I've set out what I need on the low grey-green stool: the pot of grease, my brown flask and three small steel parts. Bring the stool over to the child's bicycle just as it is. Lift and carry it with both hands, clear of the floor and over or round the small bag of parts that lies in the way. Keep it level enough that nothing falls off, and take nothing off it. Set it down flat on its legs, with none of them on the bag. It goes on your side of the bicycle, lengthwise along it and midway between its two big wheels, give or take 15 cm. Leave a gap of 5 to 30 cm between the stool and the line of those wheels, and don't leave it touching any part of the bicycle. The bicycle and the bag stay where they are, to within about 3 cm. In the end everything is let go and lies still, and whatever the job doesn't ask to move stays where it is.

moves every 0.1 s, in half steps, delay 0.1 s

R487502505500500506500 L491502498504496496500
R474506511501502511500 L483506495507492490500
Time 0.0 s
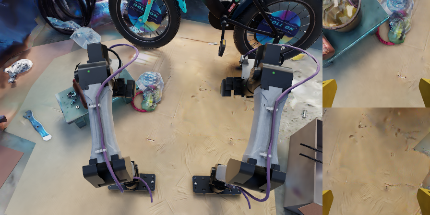C559 R570648353504586550600499494093 L457650354500589545600502497093

R447512520502502521495 L468512490515486481500
R422520529503502532495 L463508488524482473500
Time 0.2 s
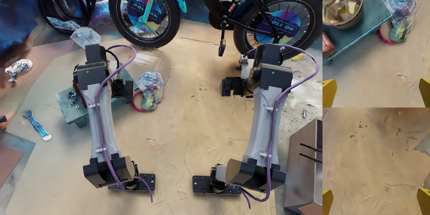C559 R568648353503586550600500494092 L455652354500590544600500501093

R433516526503504530500 L478494491526490477500
R431512529506506532500 L481490497531494474494
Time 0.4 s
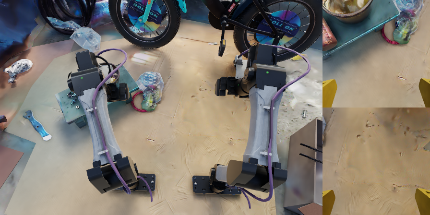C559 R563650354497587549600506495089 L450655351501589546599493510093

R425512535506508535500 L479494500533494473494
R432512530506506532500 L482500500530496476500
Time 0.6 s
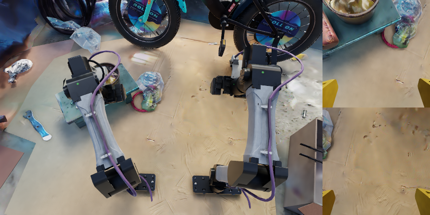C559 R559652356493586550599512494089 L447655351504586550598487514089

R426512531507506534494 L482498500531494477500
R421514534507506536494 L480496501536494476500
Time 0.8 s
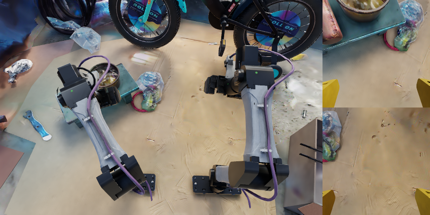C559 R554654358487586550598519493087 L443658349507584554596480520087

R429510528507504534500 L483494498533496479500
R425506529509506535500 L479496497533496479494
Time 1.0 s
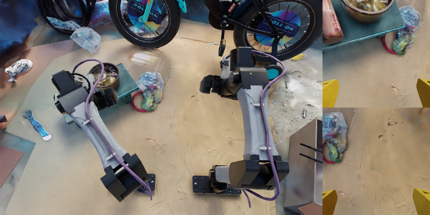C559 R548656360482585549596526492083 L440660348509581559593472524087

R421506534512506538500 L479498500536496478494
R429504528510504533500 L483496498533496481500
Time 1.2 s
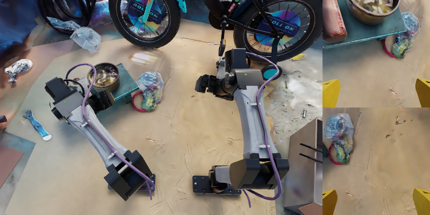C559 R544659362477583550594532491083 L438661347511577563590465527083

R425502529512504535494 L480498498534494480500
R421498534515506538494 L477496498537494480500
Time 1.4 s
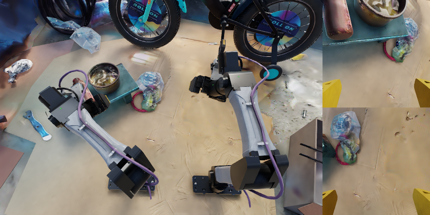C559 R539662363471582550592538490082 L434664346512573567586458530082

R428496526513504533500 L480496498535496483500
R424498528513504536500 L480498498533494481495
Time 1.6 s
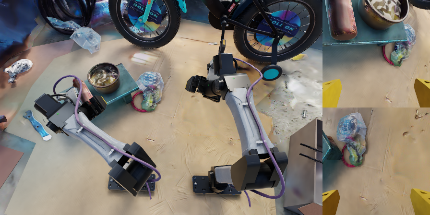C559 R534664365467580550589544489078 L431666345512569572581451533082

R421494534513506539500 L476502500536492478495
R429494528513504536500 L477502498530494482500
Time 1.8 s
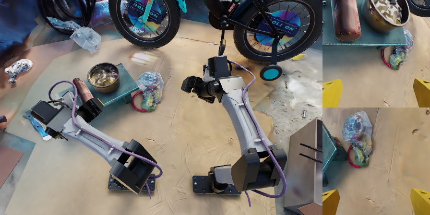C559 R529666367462577552586550488078 L429667344512564576577446533078

R425494529512504538494 L472508499531492477500
R421498534513504539494 L467510500534490474500
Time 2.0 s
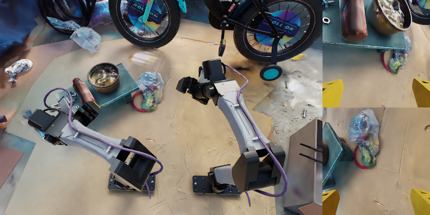C559 R524668368457574553582556487077 L426669342512560579573441534077

R429498530512504535500 L474510498531490477500
R424504534512502538500 L472512499531488474494
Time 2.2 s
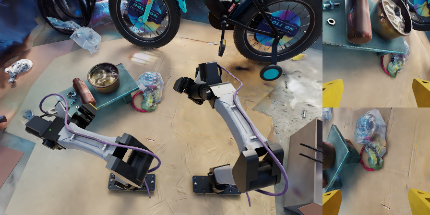C559 R519670369453570554577562487073 L423672341511555583568435534077

R421508539512504540500 L467508500534486474494
R429508533509502535500 L470506500531488477500
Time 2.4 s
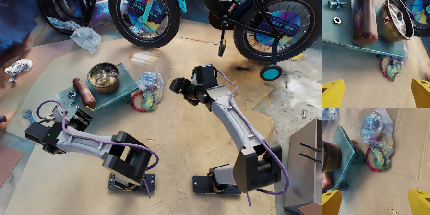C559 R515672371449565556573568487073 L420674341510550586563430534073

R425510535509502538493 L469512499531486474500
R421504539512502540493 L463510499535484473500
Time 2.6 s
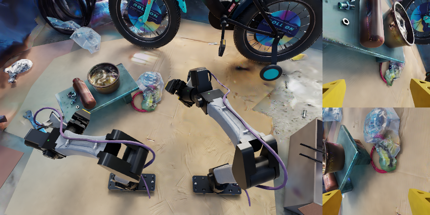C559 R510675372445562556568572486071 L417677340509546589556424534072

R431500535512502535500 L469506499530488476500
R427506533510502536500 L464510498531486474495
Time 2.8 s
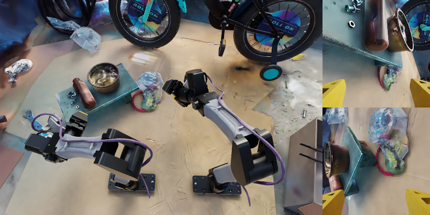C559 R506678375442558557562577486066 L415680339506541591549419533072

R423502538513502542500 L460510499534484474495
R434500532513502536500 L469508499530488479500
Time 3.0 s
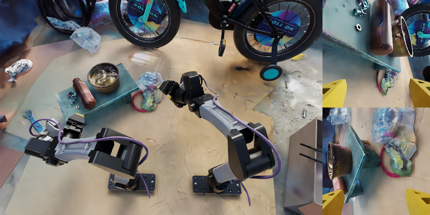C559 R501681376438553558557581485066 L412682339504536593542415531068

R432506533512502538494 L463510499531486477500
R427500536513502542494 L456506501534484477500
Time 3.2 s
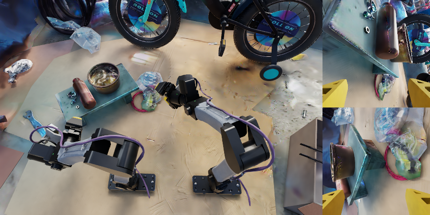C559 R497685378436549559551585485065 L409685338501531595534410529067

R438494533514502535500 L466504499530488482500
R435502530512502538500 L462506500530486479495
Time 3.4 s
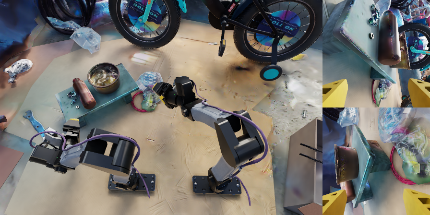C559 R492687381433544560544589485061 L406689338497526597525407526067

R438498533515504540500 L456498501530486484495
R445494531514502535500 L465498500528488487500
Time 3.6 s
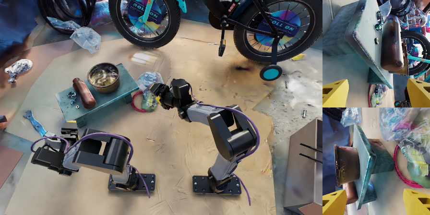C559 R488690382430539560538591485061 L403691338493521598517404522064

R449498527513502533494 L467494500525490490500
R456488525514504532494 L469484502522490496500
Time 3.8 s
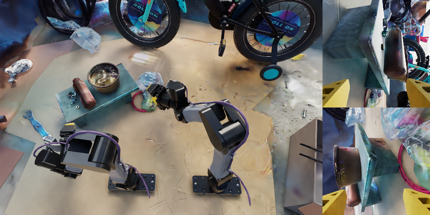C559 R484693384428534560531594485060 L401695338490517598508402517062

R459486525514504529500 L472486501520492496500
R463486523514504526500 L477490501517492496500
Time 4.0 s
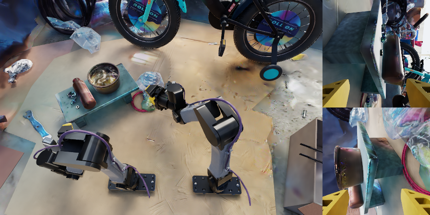C559 R481695385426529561526596486055 L398695338488512598504401513062

R470476524514504523500 L482490500514492499500
R473470524515504522500 L484492499511492499495
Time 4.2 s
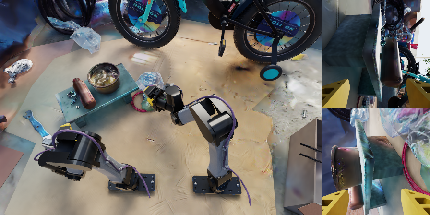C559 R479698386425526561522596485055 L397696339486509599501400509062

R474468525514504521500 L487494499508492500495
R473468524514504518500 L489496501508492500500
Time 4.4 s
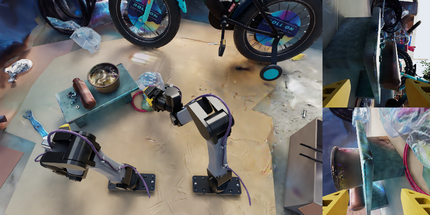C559 R478698387424524561519597486055 L396696339485507599499400507059

R474474523512504516500 L489500501507492498500
R476478521512504516500 L489504501508492497500
